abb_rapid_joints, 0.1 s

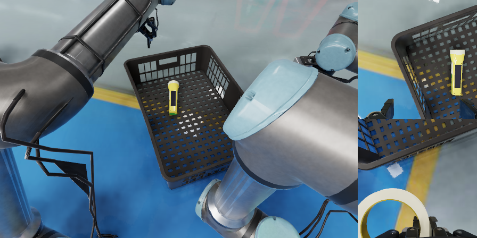R joints 46 -91 105 -104 -90 51, 432 -485 219, 0 1 -100, 100 -9 0, 16. L joints 64 -68 65 -87 -90 -201, 643 82 304, -1 1 -100, -9 -100 -1, 88. Camera -45 9 794, 59 -8 -81, -9 -100 3
T_ROB_R: MoveAbsJ [45.9,-90.6,105.3,-104.4,-89.9,51.1], vmax, fine, tool0;
T_ROB_R: g_MoveTo 15.6;
T_ROB_L: MoveAbsJ [63.8,-67.5,65.2,-87.1,-89.8,-200.9], vmax, fine, tool0;
T_ROB_L: g_MoveTo 87.6;

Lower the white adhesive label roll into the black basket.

T_ROB_R: g_MoveTo 0.0;
T_ROB_L: MoveAbsJ [65.2,-68.1,63.3,-84.9,-89.7,-199.5], vmax, fine, tool0;
